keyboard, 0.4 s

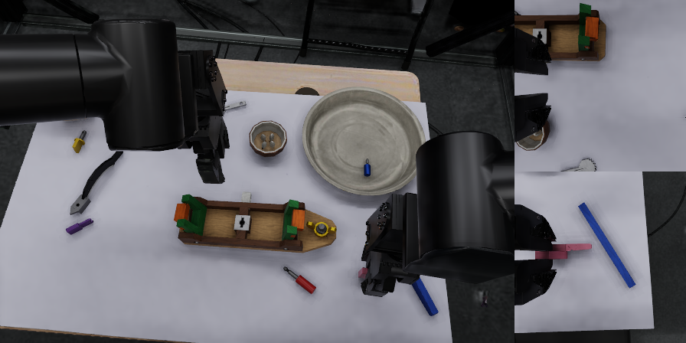R 186 691 129, 0 100 -3, -15 -3 -99, 11. L -64 632 301, 14 99 -1, 9 0 100, 25. Camera 759, 0 91 41, 100 0 0

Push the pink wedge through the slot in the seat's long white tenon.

R> a23 r11 s2 e17 x11
